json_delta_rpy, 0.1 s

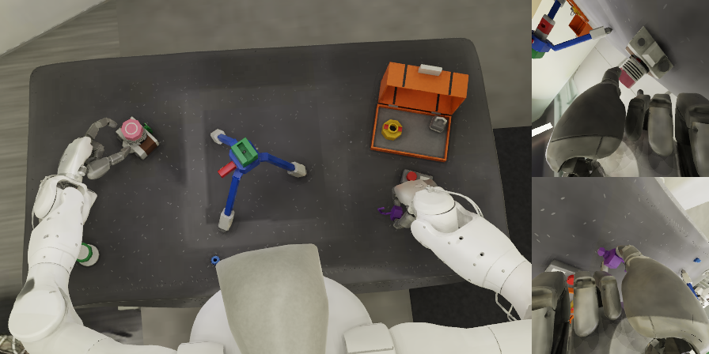R 323 -315 56, -25 5 -97, -93 27 26, 29, tips -48 -79 196, -45 -115 195, -23 -77 97, -4 -81 91, 15 -88 82. L 568 336 79, 37 -78 -51, 90 43 0, 59, tips -50 64 200, -49 134 199, -21 75 100, -1 76 94, 18 83 84. Camera 75 26 1538, 24 -2 -97, -10 -100 0

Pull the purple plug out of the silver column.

{"right": {"position": {"x": 2.8, "y": -4.2, "z": -0.9}, "rotation": {"roll": -1.4, "pitch": -0.7, "yaw": 1.2}, "grip": 0.18}, "left": {"grip": 0.62}}
